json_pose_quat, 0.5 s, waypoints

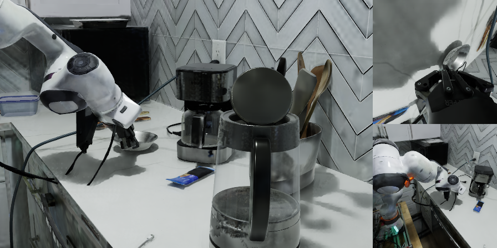R 599 -32 35, 51 43 -75, 25 76 60, 5. Camera 175 -1151 404, 45 86 -25, 88 -47 0
{"arm": {"position": [0.599, -0.032, 0.035], "rotation": [0.217, 0.203, 0.913, 0.281], "gripper": 0.005}}

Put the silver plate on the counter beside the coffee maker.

{"arm": {"position": [0.592, -0.031, 0.025], "rotation": [0.225, 0.203, 0.911, 0.279], "gripper": 0.018}}
